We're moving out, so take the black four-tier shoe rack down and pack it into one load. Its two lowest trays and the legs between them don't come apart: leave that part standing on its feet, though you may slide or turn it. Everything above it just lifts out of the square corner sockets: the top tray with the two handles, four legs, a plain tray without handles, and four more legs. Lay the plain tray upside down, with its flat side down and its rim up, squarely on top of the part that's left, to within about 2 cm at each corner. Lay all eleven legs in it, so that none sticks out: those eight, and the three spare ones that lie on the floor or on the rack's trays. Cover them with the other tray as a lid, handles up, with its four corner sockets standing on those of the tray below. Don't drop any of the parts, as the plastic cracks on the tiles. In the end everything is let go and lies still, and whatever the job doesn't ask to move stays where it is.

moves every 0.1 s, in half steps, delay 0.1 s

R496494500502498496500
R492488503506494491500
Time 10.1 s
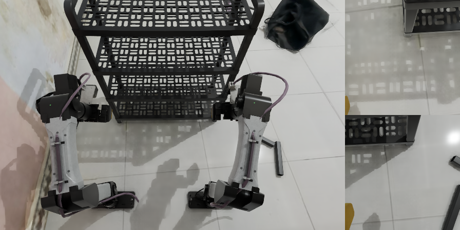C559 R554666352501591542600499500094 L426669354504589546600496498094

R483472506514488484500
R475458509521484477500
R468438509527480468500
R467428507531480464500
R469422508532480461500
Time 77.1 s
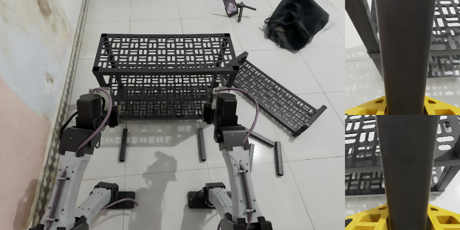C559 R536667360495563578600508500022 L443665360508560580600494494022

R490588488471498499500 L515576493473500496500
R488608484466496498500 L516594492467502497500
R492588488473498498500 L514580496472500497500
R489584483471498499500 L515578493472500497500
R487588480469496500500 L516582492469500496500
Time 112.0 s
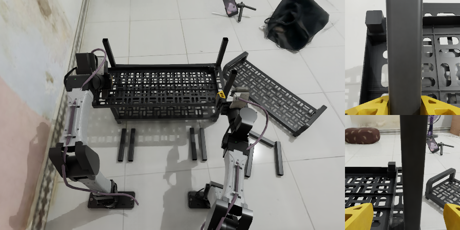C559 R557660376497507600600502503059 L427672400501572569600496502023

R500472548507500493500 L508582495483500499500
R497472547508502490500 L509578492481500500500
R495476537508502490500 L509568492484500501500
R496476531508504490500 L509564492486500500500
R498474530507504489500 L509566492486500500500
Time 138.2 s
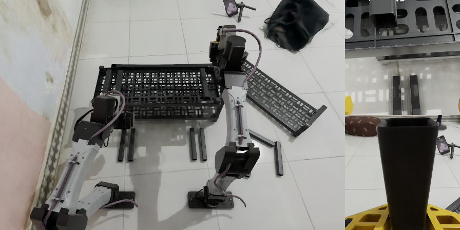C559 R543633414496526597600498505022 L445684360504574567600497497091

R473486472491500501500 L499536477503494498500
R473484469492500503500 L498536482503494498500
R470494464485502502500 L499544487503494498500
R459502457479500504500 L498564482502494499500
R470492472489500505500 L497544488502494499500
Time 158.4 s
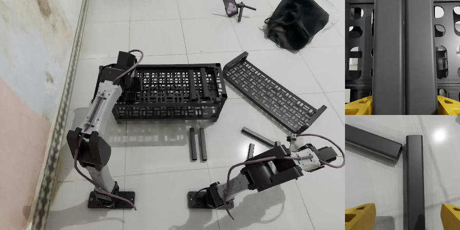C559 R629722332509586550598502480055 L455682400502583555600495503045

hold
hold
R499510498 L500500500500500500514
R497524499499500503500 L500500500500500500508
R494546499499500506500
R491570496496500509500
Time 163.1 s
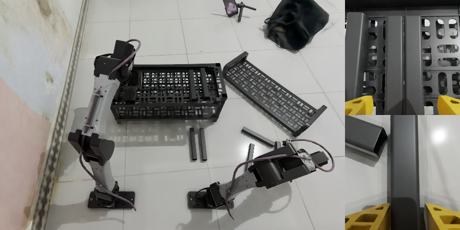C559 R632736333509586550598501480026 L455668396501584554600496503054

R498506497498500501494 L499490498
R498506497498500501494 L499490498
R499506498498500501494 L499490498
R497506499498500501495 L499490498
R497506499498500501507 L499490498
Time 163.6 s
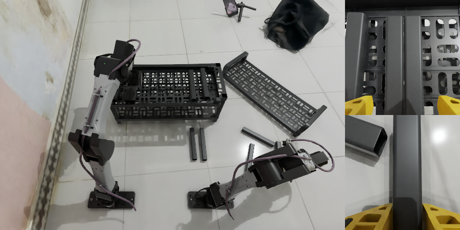C559 R632736333509586550598501480022 L455668396501584554600496503054

R502490499500500500500 L491486486
R504472500501500497500 L482480476502500496500
R503450505 L468478454
R501428509503498493500 L458476437501500494500
R491412515504498491500 L448480426501500494500
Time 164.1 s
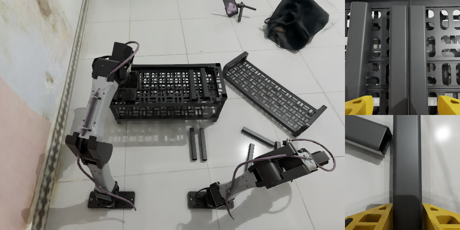C559 R631735333506587549598505480022 L453668392501585553600496504054

R484402524506498487500 L448486426501502494500
R476406529507496489500 L456492431500506496500
R465412531506498491500 L460498433501506494500
R458416531506498494500 L462502432501508494500
R453414534506500494500 L462504429501508494500
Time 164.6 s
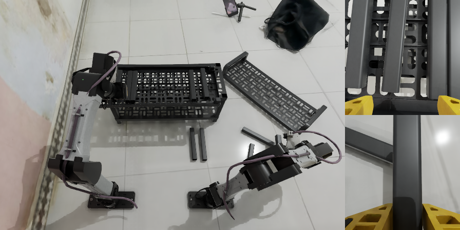C559 R625720336506586550599503483022 L441667377500585552600495507054

R468436525504502495500 L477500453502508496500
R467436523503502493500 L479504456504508495500
R462434522501504494500 L475512450504508495500
R449422528503502493500 L466516436504506495500
R469434522504502491500 L480504454505508497500
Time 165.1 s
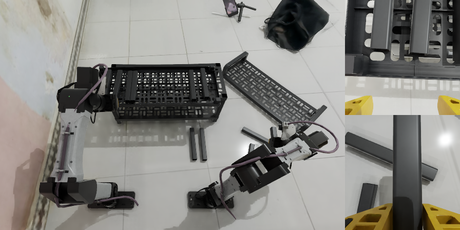C559 R616710342505586551599503485022 L433670365501585553599494508054

R468436520503504493500 L482506457507508496500
R459438521501504494500 L477516453507506496500
R447430529502504496500 L470524438507504496500
R465434523505504492500 L484510456507506496500
R466436521505506492500 L487510456508506497500
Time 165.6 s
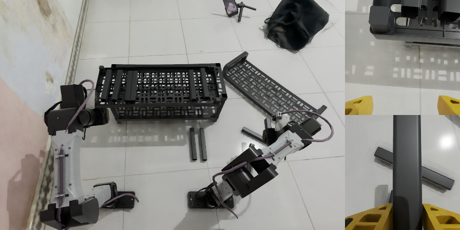C559 R607699347505585552599502487022 L426673353500583556599493510054

R456438521502506496500 L483520454509504499500
R443430527502506496500 L475528442510500501500
R463438521505506492500 L486514459510504501500
R462440519505508492500 L490510466510504501500
R456442521502508496500 L491514470508504502500
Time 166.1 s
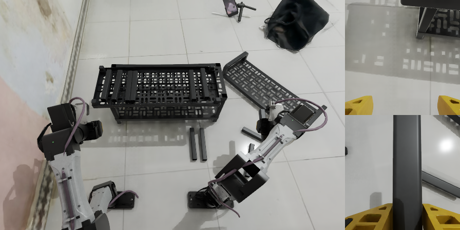C559 R597690352506585552599501488022 L420676342496580560599494515054

R443434527502506496500 L488520463508500502500
R462442519506508494500 L494510475508504502500
R463442516508508495500 L498506485506506501500
R455442519505508497500 L502504492506506501500
R443434527507506496500 L501508490504504500500
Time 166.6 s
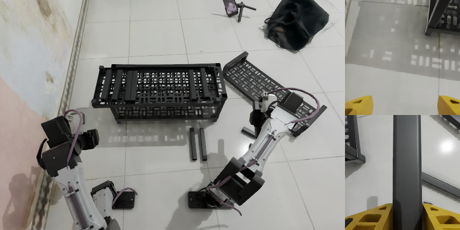C559 R587681357505585552599501488022 L417678336491577563598496518054

R461444520507508496500 L501506494
R461448517507508496500 L504500500504506500500
R454450520505508497500 L507498503503508498500
R440442529508506497500 L505500504503506498500
R461456520508508497500 L505500504503506498500
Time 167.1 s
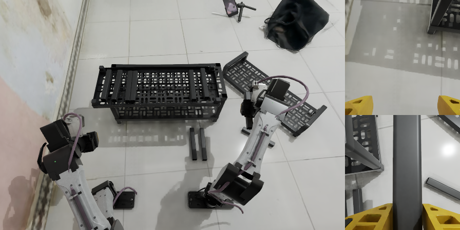C559 R576672364505584554599501490022 L416679334490576564598497519054

R465464523504508500500 L506500506503506498500
R456470528502506499500 L506498506503506498500
R442464539503504501500 L505498504503506498500
R463478528503506501500 L505500504501506497500
R464478525503508501500 L505500504
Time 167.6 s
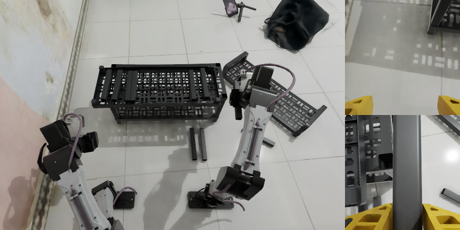C559 R563665370502582557600502493022 L416679334490576564598497519054

R456476528503506498500 L505500504
R438466537506502498500 L505500504
R459476526504504500500 L505500504501504497500
R459480526504506500500 L505500504
R452482528502504499500 L505500504
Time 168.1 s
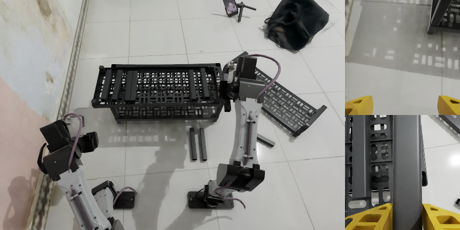C559 R552660376500581558600503496022 L416679334490576564598497518054

R435478536503502498500 L505500504
R456484528 L505500504
R458488527503506498500 L505500504
R450490529503506498500 L505500504
R434490537503502498500 L504500502
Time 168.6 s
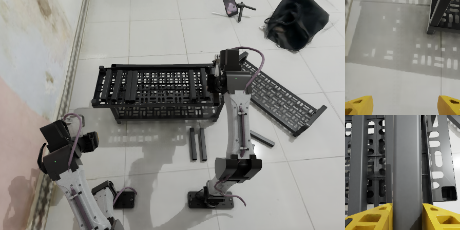C559 R540658382498581559600503499022 L417679334491576564598497518054

R453494527
R458498527503506498500
R453500530502506496500
R435500536502504496500
R452504528502504496500
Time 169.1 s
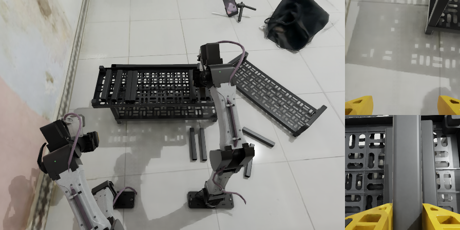C559 R526658389496581559600503503022 L417679335492576564598496517053

R456512528501506494500
R453512530503506493500
R440514533503506493500
R447538529500506493500
R459556526497508492500
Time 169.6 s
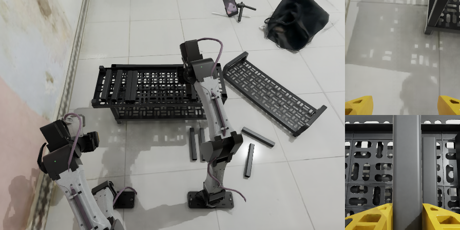C559 R512662394496582558600501506022 L417679335492576564599496517053

R477552519497508492500
R492550505498508494500
R502542496504508495500
R508546490505506497500
R512532485508506497500
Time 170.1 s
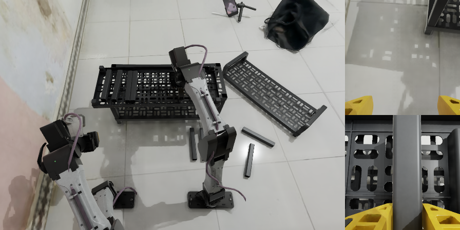C559 R507674398498583556600499505022 L417679335492576564599496517053

R512510485509506499500
R513518487505506497500
R511534491502504496500
R509536492500504496500
R509540492496504493500
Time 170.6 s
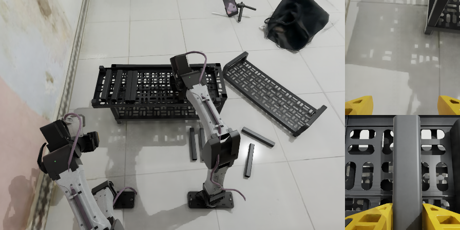C559 R507677397497579561600501504022 L417679335492576564599496517053

R509536492497504495500
R509534492494504494500
R509534492494504494500
R509534492493504493500
R509534492493504493500
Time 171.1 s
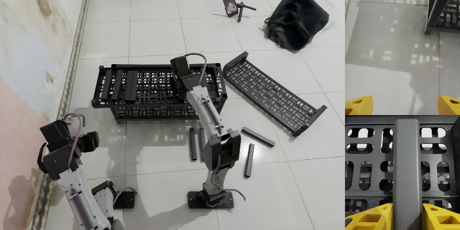C559 R507677398497578562600501504022 L417679335492576564599496517053

R510526494494504494500
R508520495494504494500
R510514496494504494500
R509508499494504494500
R508502502495504496500
R507498507
R504500507
R503500505
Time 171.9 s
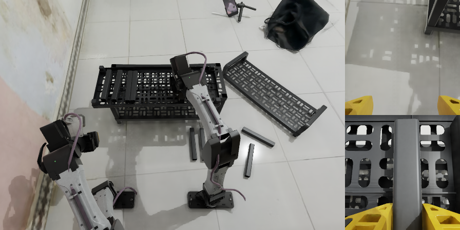C559 R507677397497580560600500504022 L417679335492576564599496517053

R503502505
R505500504
R505500504
R505500504
R503502505
R502500503
R504502502
R504502502
R504502502
R505502504
R505502504
R504502502
R504500502502502499514
R505500504502502499508
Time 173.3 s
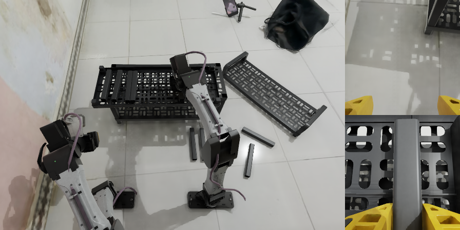C559 R507677397498580559600500504025 L417679335492576564599496517053

R504502502
R504502502
R504502502
hold
R504502502
R503494501
R503486498
R501472494
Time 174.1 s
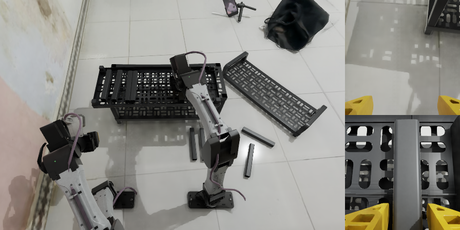C559 R507677397498581559600500504031 L417679335492576564599496517053

R500458493501502497500
R503442486 L507504507496502498500
R509432480504504500500 L515510512495504496500
R521440463506506501500 L528518522493506493500
R533454448504508502500 L537522529491508489500
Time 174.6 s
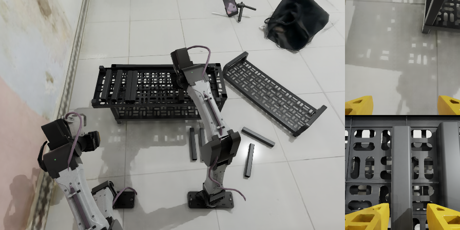C559 R509669394499582558600499504031 L419680336495577563599495514053

R539464442501508502500 L533524529492504491500
R551468432504508502505 L538528530491504489508
R562478430504510502505 L550532530490504488508
R568490431501512502500 L556538528487504487500
R565498435502510503505 L560542528485502488505
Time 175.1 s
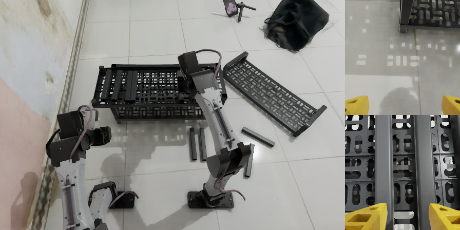C559 R516664382501582557600499500035 L430683342508580560599487504061

R562508434501510502505 L564544526484502489505
R559512436499508503500 L562544522485500491500
R558518439499506503500 L564544519486498492506
R562524441498506501500 L567542516485496495506
R562530441497506499500 L568544514483496496500
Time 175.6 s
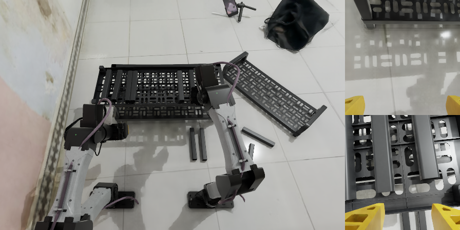C559 R530666370505583556600500491039 L446690348519583552598479496069

R560534445497506499507 L570544513485494498507
R559538448497506499507 L570542510488494500506
R560542450497506499500 L572542509488492500500
R559546451496504498500 L571540507492490503506
R555548453494504499500 L574536508493490504506
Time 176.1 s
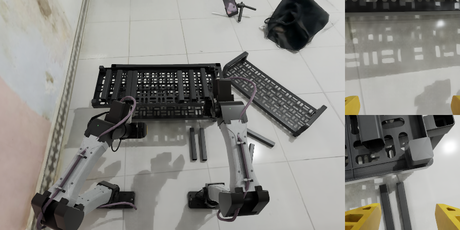C559 R543673360510584553599499483045 L464696350524587543597476494078

R554548454494504499500 L574530508495488503500
R535534469 L546520509499488503500
R533536470498500501507 L550504516506488501506
R539540468498500501507 L563494517507488500506
R548550460496502500500 L583498518507490500500
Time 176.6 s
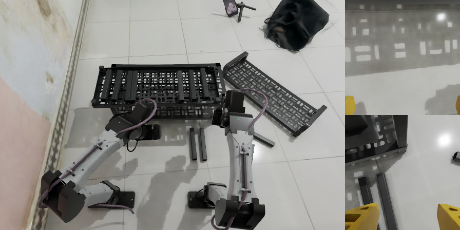C559 R554681354513586550597499477050 L477702349523589539597477496086

R533538470 L561498518507490500500
R531540471498498501500 L559500515508488502505
R537546469500500500500 L565502513511488502505
R546554461498502501500 L584508513511490502500
R531542471 L557506511508490502500
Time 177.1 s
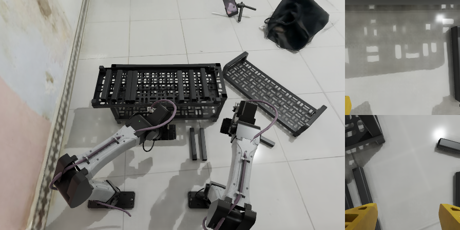C559 R565690347517587547595498470052 L493704350522589540597478497091

R529542472501496502505 L558506513508490502500
R534546471503496501505 L566504515511490502500
R541554464 L586510512511492502500
R524540475501494502500 L560510509509492504500
R523544476501492502500 L559510510510490505500
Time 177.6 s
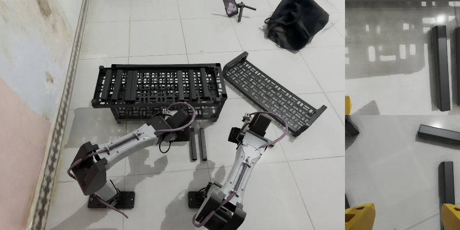C559 R575698341518587545594498466056 L507708351520589541598480498091

R531550473504494502500 L568510514513492506500
R540562465 L582518510513494506500
R521546477502494503500 L554518506510494505500
R518550479502492503500 L552520507513492509500
R524558475503492505500 L560522509515492509500
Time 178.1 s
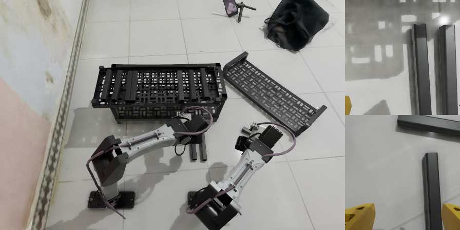C559 R584707336519587545593498463056 L519713351516589543599483498091

R532572465502494506500 L574534505516492514500
R514554477500492507500 L545530500513494513500
R506546484502490506500 L537528502515492512500
R510542486505490504500 L535520506516492511500
R512548481503494505500 L540524503517492513500
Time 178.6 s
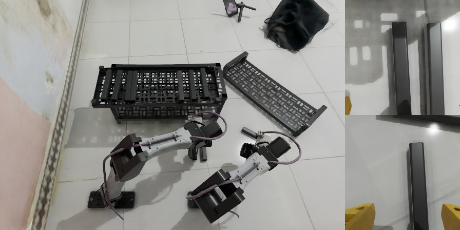C559 R591716331518587545593500463056 L530719352510588547599489500091

R502542485502492506500 L531526500515494512500
R498534489503492505500 L522522500514494510500
R497530492503494505500 L518516503515494509500
R496526493503494505500 L517512504514494508500
R492520495502496503500 L510508501511496507500
